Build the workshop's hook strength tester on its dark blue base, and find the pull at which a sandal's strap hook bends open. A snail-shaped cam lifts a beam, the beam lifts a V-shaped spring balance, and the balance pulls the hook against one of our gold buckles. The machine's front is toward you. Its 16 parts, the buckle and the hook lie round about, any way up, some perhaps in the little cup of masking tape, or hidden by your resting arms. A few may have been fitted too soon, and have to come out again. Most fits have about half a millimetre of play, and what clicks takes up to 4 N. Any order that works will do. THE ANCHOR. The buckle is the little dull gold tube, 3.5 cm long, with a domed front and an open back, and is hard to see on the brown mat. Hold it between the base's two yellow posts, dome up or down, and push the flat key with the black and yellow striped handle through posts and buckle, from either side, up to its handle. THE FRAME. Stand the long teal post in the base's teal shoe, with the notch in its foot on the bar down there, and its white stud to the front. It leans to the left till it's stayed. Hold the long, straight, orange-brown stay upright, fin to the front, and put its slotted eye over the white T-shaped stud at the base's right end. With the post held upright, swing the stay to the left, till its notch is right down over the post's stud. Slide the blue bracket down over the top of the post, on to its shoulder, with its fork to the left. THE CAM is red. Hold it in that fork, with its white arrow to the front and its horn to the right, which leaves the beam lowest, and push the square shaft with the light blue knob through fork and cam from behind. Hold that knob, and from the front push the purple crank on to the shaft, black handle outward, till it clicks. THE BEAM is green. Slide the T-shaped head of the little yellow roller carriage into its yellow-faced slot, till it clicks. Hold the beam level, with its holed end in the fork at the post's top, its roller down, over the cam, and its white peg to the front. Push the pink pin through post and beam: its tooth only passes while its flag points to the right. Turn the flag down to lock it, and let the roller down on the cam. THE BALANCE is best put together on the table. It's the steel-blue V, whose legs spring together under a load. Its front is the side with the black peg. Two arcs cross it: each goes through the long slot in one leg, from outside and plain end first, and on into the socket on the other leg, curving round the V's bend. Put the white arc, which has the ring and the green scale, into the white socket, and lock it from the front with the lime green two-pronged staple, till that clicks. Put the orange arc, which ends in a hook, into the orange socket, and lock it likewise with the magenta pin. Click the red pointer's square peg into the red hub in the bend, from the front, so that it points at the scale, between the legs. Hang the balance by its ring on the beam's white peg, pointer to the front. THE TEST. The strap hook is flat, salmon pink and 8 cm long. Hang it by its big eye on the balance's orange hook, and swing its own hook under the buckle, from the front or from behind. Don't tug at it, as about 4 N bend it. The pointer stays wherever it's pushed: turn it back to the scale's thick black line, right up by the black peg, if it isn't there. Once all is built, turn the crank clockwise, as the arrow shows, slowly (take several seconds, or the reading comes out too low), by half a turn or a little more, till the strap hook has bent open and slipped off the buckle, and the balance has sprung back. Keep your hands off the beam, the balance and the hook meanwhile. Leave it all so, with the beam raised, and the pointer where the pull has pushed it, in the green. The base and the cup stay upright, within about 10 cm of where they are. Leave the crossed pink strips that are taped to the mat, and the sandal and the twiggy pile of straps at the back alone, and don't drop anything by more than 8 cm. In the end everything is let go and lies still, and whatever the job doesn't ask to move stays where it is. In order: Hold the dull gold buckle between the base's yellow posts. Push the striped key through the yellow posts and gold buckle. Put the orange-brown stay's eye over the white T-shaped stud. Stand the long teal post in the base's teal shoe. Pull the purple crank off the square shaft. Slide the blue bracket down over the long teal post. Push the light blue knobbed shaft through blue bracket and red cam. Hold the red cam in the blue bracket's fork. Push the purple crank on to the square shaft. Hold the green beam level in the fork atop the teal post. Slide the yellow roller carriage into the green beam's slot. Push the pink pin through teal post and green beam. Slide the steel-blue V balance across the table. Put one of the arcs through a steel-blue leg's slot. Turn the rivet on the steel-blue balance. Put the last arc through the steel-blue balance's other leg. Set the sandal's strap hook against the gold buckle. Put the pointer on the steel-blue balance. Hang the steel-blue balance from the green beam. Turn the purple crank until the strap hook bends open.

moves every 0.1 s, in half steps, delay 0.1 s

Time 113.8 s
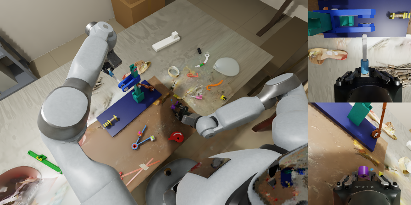C564 R531733357458563565534445576028e638642335 L443679383485597520428503431020e451585280

R501512498
R500512496e489496510
R500508496e491494511
hold
